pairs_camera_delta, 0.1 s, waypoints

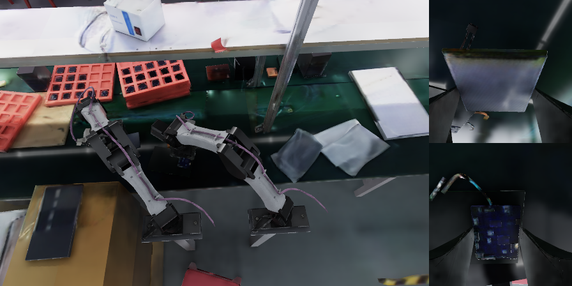R -125 55 1012, 9 17 98, 98 14 -11, 52. L -388 -6 1024, 2 50 87, -27 -83 48, 82. Camera 943, -1 -49 -87

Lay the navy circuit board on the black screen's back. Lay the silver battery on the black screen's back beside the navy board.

R: position x=-6 y=+3 z=+3 rotation rx=+0.8 ry=+5.5 rz=+10.2 grip=-10 | L: position x=-1 y=+1 z=+0 rotation rx=+0.4 ry=-0.1 rz=-0.5 grip=-12
